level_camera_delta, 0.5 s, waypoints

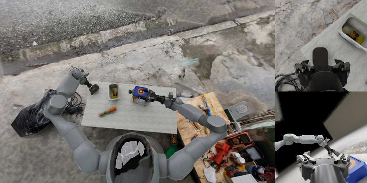R 41 1027 423, -96 -17 23, 11 51 85, 92. L -415 1232 569, 14 98 12, 72 -1 -69, 96. Camera 1553, 1 92 39, 100 -1 0

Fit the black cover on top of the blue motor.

R499493509504491508504 L493503498499500502501
